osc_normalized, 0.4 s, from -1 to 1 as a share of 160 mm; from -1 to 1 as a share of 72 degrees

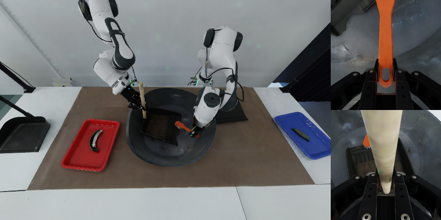R 533 -133 210, 35 68 -65, 89 -47 -1, 21. L 655 180 82, 1 2 -100, -67 74 1, 24. Camera 977 -40 803, -58 4 -81, 3 100 3

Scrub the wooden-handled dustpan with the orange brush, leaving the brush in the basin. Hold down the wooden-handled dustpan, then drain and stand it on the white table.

[0.000, 0.000, 0.000, 0.000, 0.000, 0.000, 1.00, -0.122, -0.299, -0.013, 0.003, 0.002, 0.087, 1.00]
